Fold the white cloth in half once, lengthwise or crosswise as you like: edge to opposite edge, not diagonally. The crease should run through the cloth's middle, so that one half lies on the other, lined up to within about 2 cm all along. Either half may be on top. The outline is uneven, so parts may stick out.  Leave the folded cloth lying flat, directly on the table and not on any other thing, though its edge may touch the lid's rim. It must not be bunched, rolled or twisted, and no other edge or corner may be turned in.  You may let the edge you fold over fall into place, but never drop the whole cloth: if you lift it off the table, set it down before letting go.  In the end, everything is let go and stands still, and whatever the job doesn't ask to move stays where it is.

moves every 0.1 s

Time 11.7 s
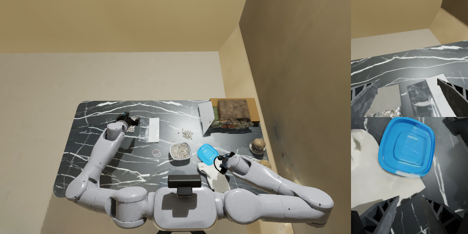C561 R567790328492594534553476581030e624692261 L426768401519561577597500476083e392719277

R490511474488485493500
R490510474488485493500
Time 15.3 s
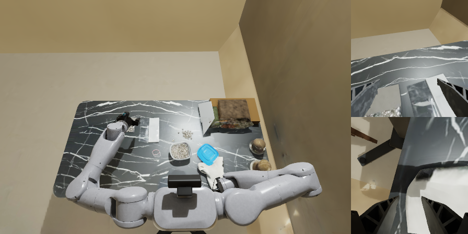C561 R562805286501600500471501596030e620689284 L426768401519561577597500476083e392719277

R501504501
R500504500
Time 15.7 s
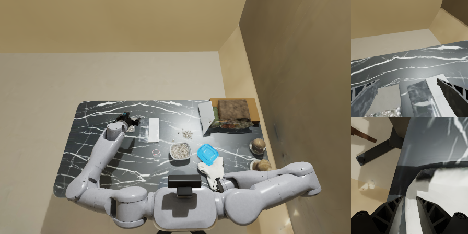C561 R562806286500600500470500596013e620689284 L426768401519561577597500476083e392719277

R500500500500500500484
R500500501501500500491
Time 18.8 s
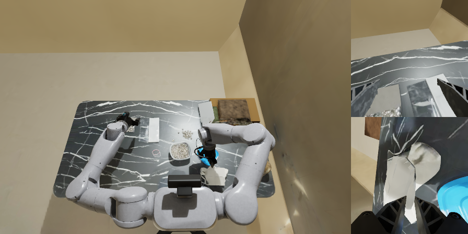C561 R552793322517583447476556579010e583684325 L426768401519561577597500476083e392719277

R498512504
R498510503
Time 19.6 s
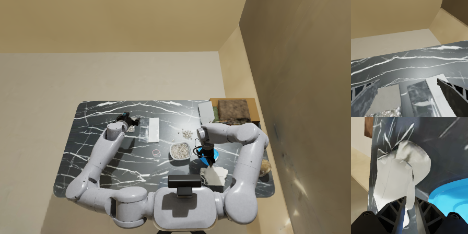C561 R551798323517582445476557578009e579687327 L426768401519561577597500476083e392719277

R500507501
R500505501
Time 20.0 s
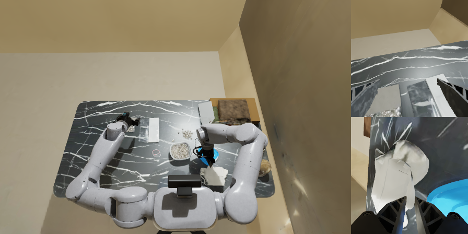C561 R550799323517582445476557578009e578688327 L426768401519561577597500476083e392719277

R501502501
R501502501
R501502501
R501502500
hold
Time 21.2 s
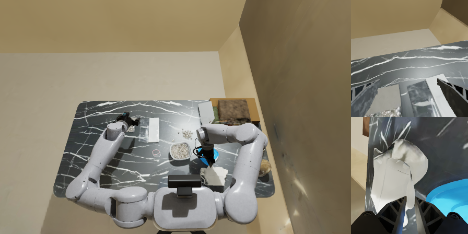C561 R551800323517582446476557579009e578688327 L426768401519561577597500476083e392719277

R500500500500500500516
R500500500500500500516
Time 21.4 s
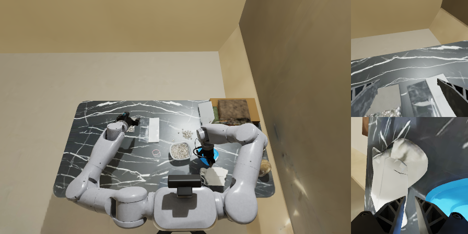C561 R551800324517582446476557579012e578688327 L426768401519561577597500476083e392719277

R499499500499500500512
hold
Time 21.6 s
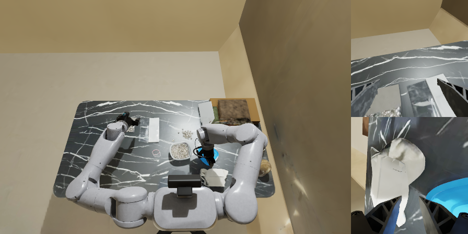C561 R551800324518582446476557579023e578688327 L426768401519561577597500476083e392719277

hold
hold
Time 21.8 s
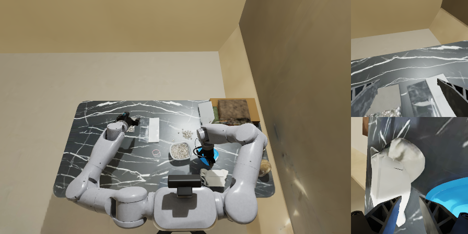C561 R551800324518582446476557579024e578688327 L426768401519561577597500476083e392719277

hold
R498490506502500501500
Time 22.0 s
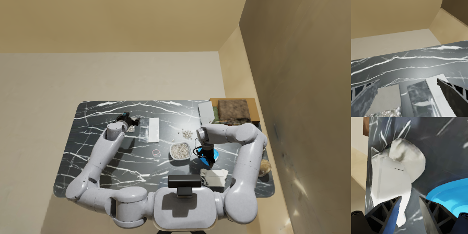C561 R551799324518582446476557579024e578688327 L426768401519561577597500476083e392719277

R498481512504500502500
R505466518510501503516
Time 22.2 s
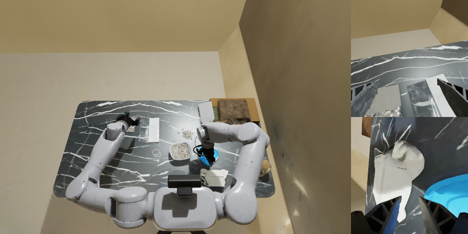C561 R551795326516585449475553581027e581683326 L426768401519561577597500476083e392719277

R512456521515501504516
R521453522517501505509
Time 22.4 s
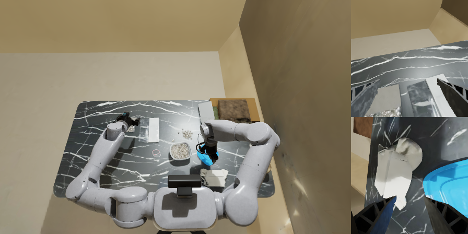C561 R553786330514590459473544586039e588675321 L426768401519561577597500476083e392719277

R527455521517501505500
R517474512510501503500
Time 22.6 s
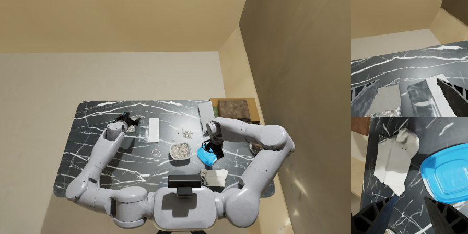C561 R558779334511594468472534590039e594669315 L426768401519561577597500476083e392719277

R505491505504501502500
hold
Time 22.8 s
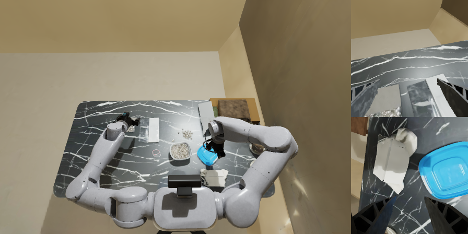C561 R559777334510595469472532590039e596668313 L426768401519561577597500476083e392719277

hold
hold
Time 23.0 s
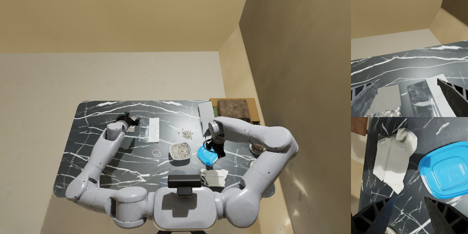C561 R559777334510595469472532590039e596668313 L426768401519561577597500476083e392719277

hold
hold
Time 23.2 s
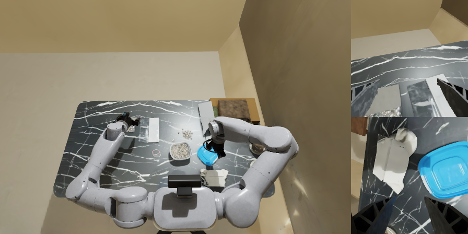C561 R559777334510595470472532591039e596668313 L426768401519561577597500476083e392719277

hold
hold
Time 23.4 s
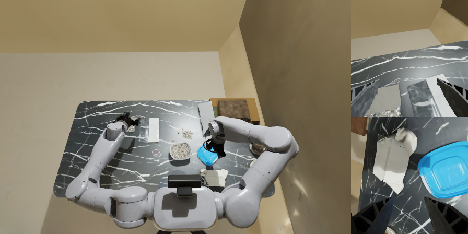C561 R559777334510595470472532591039e596668313 L426768401519561577597500476083e392719277

hold
hold
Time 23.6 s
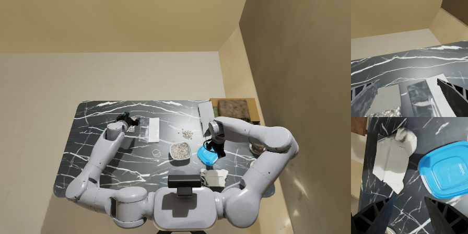C561 R559777334510595470472532591039e596668313 L426768401519561577597500476083e392719277

hold
hold
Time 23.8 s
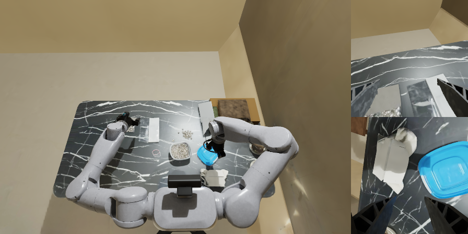C561 R559777334510595470472532591039e596668313 L426768401519561577597500476083e392719277

hold
hold
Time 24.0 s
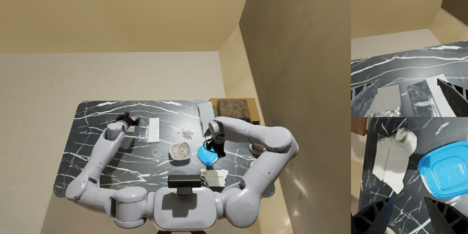C561 R559777334510595470472532591039e596668313 L426768401519561577597500476083e392719277

done
